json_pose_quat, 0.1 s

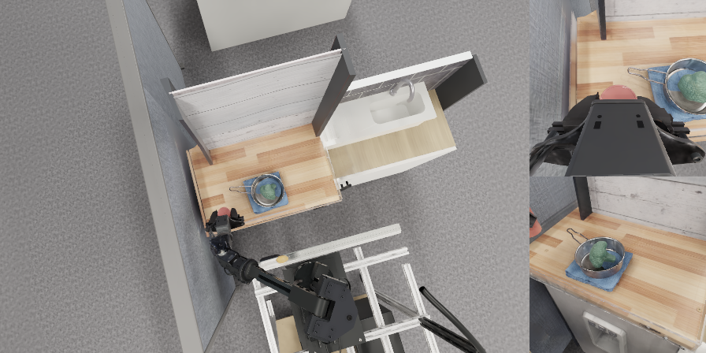R 226 186 107, 64 -5 -77, -6 -100 2, 39. Camera 164 95 988, 15 -4 -99, -23 -97 0
{"arm": {"position": [0.226, 0.186, 0.107], "rotation": [0.020, 0.940, -0.023, 0.339], "gripper": 0.039}}

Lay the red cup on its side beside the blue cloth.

{"arm": {"position": [0.233, 0.173, 0.110], "rotation": [0.035, 0.950, 0.009, 0.309], "gripper": 0.022}}
